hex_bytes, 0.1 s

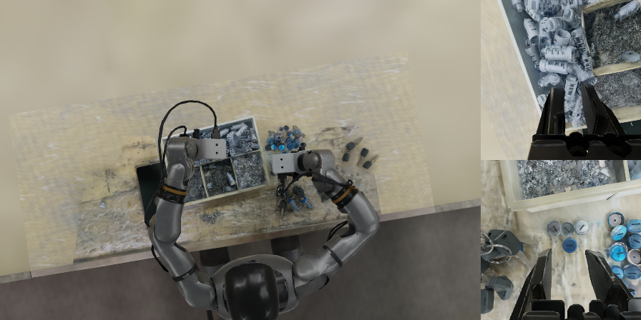R 125 1484 45, -44 90 -6, -6 3 100, 33. L -104 1415 82, 19 98 3, 2 3 -100, 16. Camera 1517, 0 100 4, 100 0 0

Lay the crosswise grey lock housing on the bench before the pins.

8037FE8218008008009D37F980381F800800800D37
